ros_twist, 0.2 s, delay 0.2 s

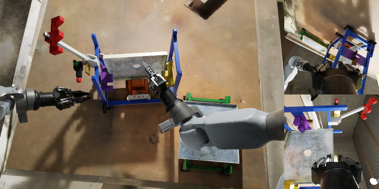R 561 84 276, 78 62 -2, 3 -1 100, 21. L 455 286 198, 29 -87 -40, 81 45 -39, 21. Camera 156 56 1149, 32 3 -95, 8 -100 0

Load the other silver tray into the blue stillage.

right_twist: {linear: {x: 0.000, y: 0.000, z: 0.000}, angular: {x: 0.00, y: 0.00, z: 0.00}}
right_gripper: {position: 0.021}
left_twist: {linear: {x: -0.031, y: -0.135, z: -0.082}, angular: {x: -0.23, y: 0.36, z: 0.03}}
left_gripper: {position: 0.021}
